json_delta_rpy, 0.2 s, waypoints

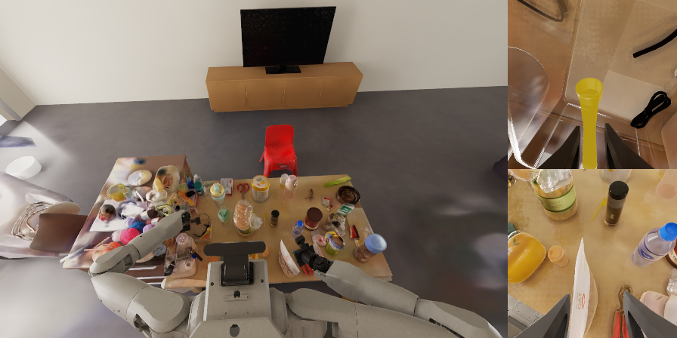R 299 -273 304, 63 33 -71, 46 -89 0, 45. L 543 421 74, 11 25 -96, -95 -26 -17, 21. Camera -50 -58 1395, 64 -1 -77, -3 -100 -2

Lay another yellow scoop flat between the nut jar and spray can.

{"right": {"position": {"x": -1.3, "y": 1.8, "z": -1.2}, "rotation": {"roll": 0.0, "pitch": 0.2, "yaw": 0.2}, "grip": 0.51}, "left": {"position": {"x": 0.6, "y": -0.3, "z": 0.0}, "grip": 0.12}}
